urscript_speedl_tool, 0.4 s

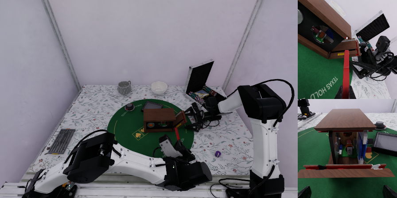R 199 610 528, -98 20 -4, -4 0 100, 95. L 134 557 352, 14 18 97, 71 -71 2, 7. Camera 655, 0 65 76, 100 0 0

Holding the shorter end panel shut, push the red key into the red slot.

speedl(in_tool([0.001, -0.001, 0.011, 0.00, 0.00, 0.00]), a=5) # right
rq_move(0) # right
speedl(in_tool([0.000, 0.000, 0.000, 0.00, 0.00, 0.00]), a=5) # left
rq_move(255) # left
